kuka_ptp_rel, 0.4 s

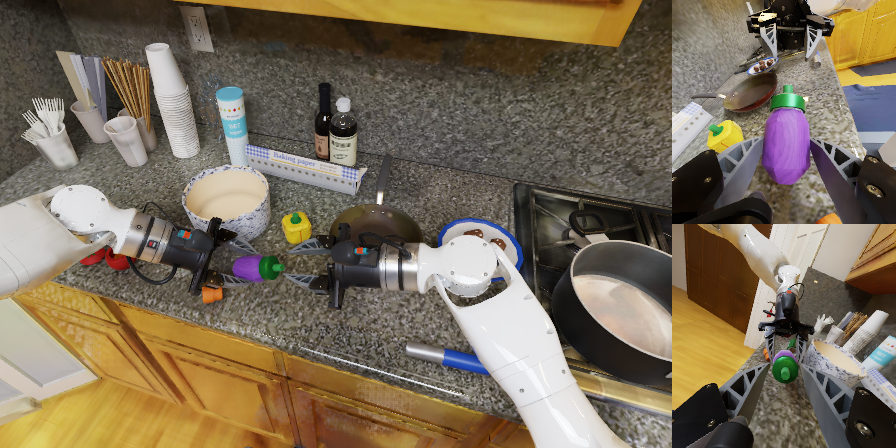R joints -38 -69 43 -75 26 -1 61, 479 150 132, 0 97 -22, 94 8 33, 36. L joints -22 -25 46 -71 -65 -29 -62, 497 244 69, 23 -80 -56, -95 -6 -30, 50. Camera 87 -15 668, 68 15 -72, 21 -98 0

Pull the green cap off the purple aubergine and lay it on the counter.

R: PTP_REL {A1 0.81, A2 -2.92, A3 -0.96, A4 2.97, A5 -1.21, A6 -2.10, A7 -0.66}
R: GRIP(35.7)
L: PTP_REL {A1 3.80, A2 -0.24, A3 -1.14, A4 5.87, A5 -4.73, A6 -6.52, A7 -3.93}
L: GRIP(8.2)
